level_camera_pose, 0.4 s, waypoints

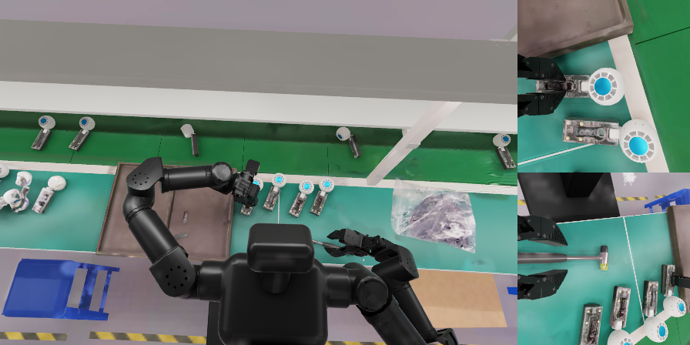R 298 1219 200, -48 87 14, 29 0 96, 43. L -31 1232 376, 0 100 0, 94 0 -34, 17. Camera 1276, 1 92 39, 100 -1 0
R575805300452587514529500596043 L492808344500600500594500466017

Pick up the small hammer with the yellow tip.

R575805300452587514529500596042 L492809344500600500594500466003
